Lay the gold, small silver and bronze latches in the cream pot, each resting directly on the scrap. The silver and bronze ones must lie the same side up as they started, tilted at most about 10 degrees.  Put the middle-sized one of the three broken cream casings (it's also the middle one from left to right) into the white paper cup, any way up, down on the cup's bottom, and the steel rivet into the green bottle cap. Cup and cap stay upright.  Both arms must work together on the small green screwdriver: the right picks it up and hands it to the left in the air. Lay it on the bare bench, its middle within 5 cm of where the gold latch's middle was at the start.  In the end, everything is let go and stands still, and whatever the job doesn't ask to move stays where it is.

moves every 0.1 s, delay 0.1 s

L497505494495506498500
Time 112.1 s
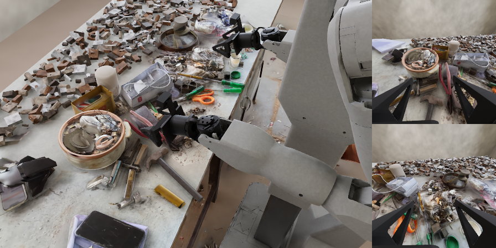C548 R534677521418536545548500588089e670667438 L475675413419535547550499586089e614667337

R499501498 L495512487490512494500
R498501498 L490513479487514494491
R499501498 L486511476486514496491
L491512482487515495489
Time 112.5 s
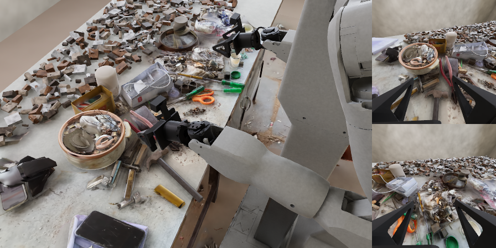C548 R534677521418536545548500587089e670667438 L473679409429545554563504578083e605666327

L492513483487515493495
L490513480487515494492
L488512478486515495495e448479452
L489513478486515494492e446474453
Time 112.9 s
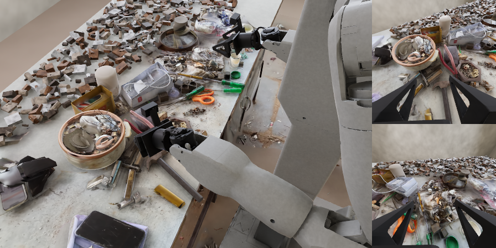C548 R534677521418536545548500588089e670667438 L470684404445559560578509563071e590662311

L490514478485516493495e443470454
L489514477485517493492e440466456
L489514476484518493495e437462458
L488515475483519493492e435458461
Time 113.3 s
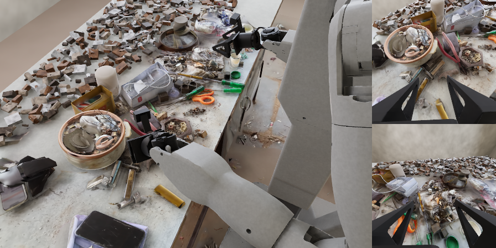C548 R534677521418536545548500588089e670667438 L468688399460570559588511546061e573654298

L487515473483520492495e433454465
L486515472482520492492e432452470
L484514470482520492495e432450475
L483514470482520493492e433451481
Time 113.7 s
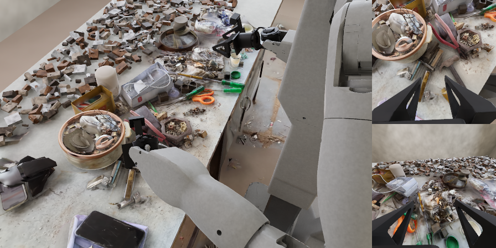C548 R534677521418536545548500588089e670667438 L466694393478582554596508527051e556644289

L482512470482520493495e437453487
L482511472483519494493e444460494
L481509475485516496500e454469500
L483504482489510498500e470480502
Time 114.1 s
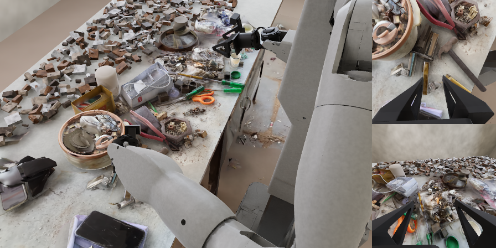C548 R534677521418536545548500588089e670667438 L463700385499592539600501501040e538631285

L488504489494504500500e485491502
L492504496
L500509497
L503511497
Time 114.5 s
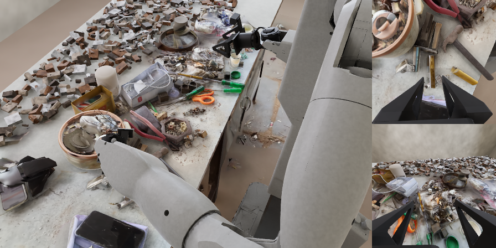C548 R534677521418536545548500588089e670667438 L459701383500594535600501497040e532628286

L502510498
L501510497
L501510497
L501506498
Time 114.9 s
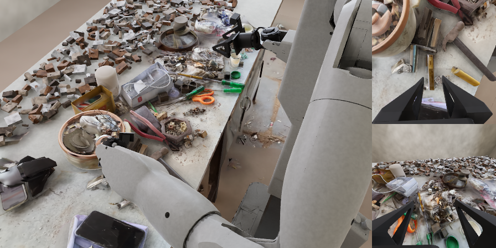C548 R534677521418536545548500588089e670667438 L459704382500594535600501497040e533629287

L501503499
L502502499
L501502498
L501501498
L501501499
hold
L499510500
L497520501
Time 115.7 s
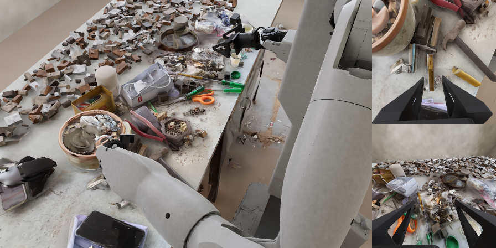C548 R534677521418536545548500588089e670667438 L459705382500594535600501497040e533630287

L496526502500499499500
L497525504
L496521504
L497519502
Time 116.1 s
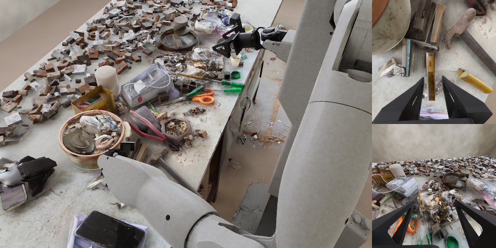C548 R534677521418536545548500588089e670667438 L459716382501594534600500497040e534635291

L498514502
L499510502
L499504501501500500460
L498501501501500500460
